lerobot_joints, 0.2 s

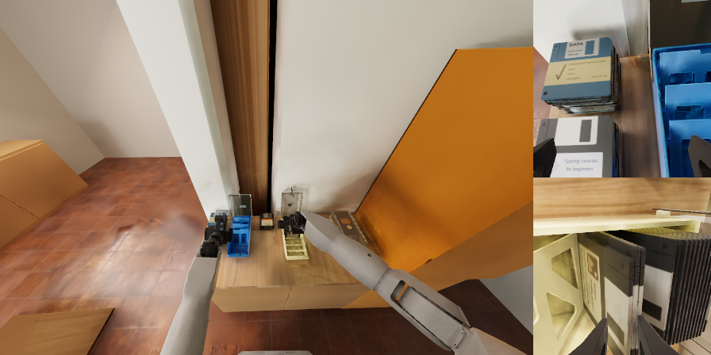R joints -31 -27 52 79 44 -35 59, 641 -107 107, 36 3 -93, 93 4 36, 20. L joints -5 9 1 -96 1 39 0, 602 300 145, 79 8 -61, 0 -99 -14, 89. Torso joints -76. Base. Camera 155 59 883, 77 -1 -64, -1 -100 0
{"right_j1.pos": -31.2, "right_j2.pos": -26.6, "right_j3.pos": 51.9, "right_j4.pos": 79.0, "right_j5.pos": 44.1, "right_j6.pos": -34.7, "right_j7.pos": 59.0, "right_grip.pos": 23, "left_j1.pos": -5.2, "left_j2.pos": 9.0, "left_j3.pos": 0.9, "left_j4.pos": -96.5, "left_j5.pos": 0.6, "left_j6.pos": 39.0, "left_j7.pos": 0.4, "left_grip.pos": 99, "t1.pos": -76.1, "forward.pos": 0.0, "left.pos": 0.0, "turn_left.pos": 0.0}

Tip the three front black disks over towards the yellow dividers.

{"right_j1.pos": -30.5, "right_j2.pos": -27.1, "right_j3.pos": 52.0, "right_j4.pos": 80.1, "right_j5.pos": 44.1, "right_j6.pos": -35.4, "right_j7.pos": 60.0, "right_grip.pos": 22, "left_j1.pos": -5.2, "left_j2.pos": 9.0, "left_j3.pos": 0.9, "left_j4.pos": -96.5, "left_j5.pos": 0.6, "left_j6.pos": 39.0, "left_j7.pos": 0.4, "left_grip.pos": 99, "t1.pos": -76.1, "forward.pos": -0.1, "left.pos": -0.2, "turn_left.pos": 0.0}
